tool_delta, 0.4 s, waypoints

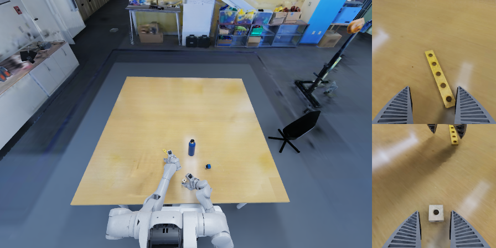R 24 1365 479, -40 82 41, 71 0 70, 58. L -140 1368 711, -26 78 57, 91 0 42, 86. Camera 1401, 2 77 64, 100 -2 0

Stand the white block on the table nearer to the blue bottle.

R504501515500501500499 L498501508500500500499
